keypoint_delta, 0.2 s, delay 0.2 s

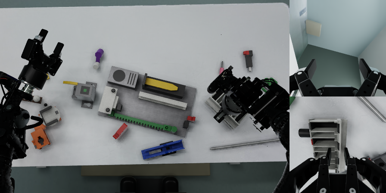R 274 1181 203, 0 100 1, -72 1 -69, 33. L -274 1002 397, 40 -4 91, -29 -95 9, 88. Camera 1243, 0 98 21, 100 0 0

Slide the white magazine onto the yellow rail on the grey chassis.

R500503501476500475523499520
